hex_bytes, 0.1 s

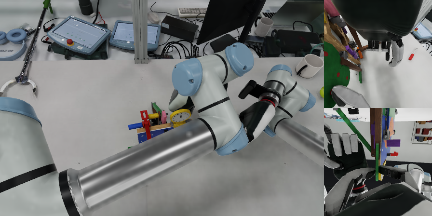R 197 628 315, -100 0 8, -8 1 -100, 4, tips 22 116 198, 29 134 200, 11 102 144, -14 105 142, -31 108 141. L 173 704 449, 59 80 8, -80 58 12, 23, tips -29 101 209, -31 138 211, -15 98 148, 10 103 143, 26 109 141. Camera 804, 4 85 52, 100 -4 0

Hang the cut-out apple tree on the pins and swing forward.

800806800828800801FFA800800800800800800800800800800800800800800800800800800800800800AEE800800800800800800800800800800800800800800800
